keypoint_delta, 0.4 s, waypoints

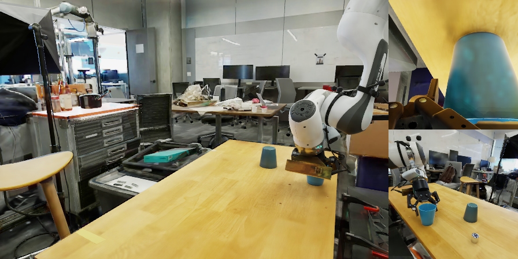R 445 357 881, 42 74 53, -78 0 62, 88. Camera 406, 0 21 98, 100 2 0

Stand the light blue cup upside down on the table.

R502500500468500525532500475
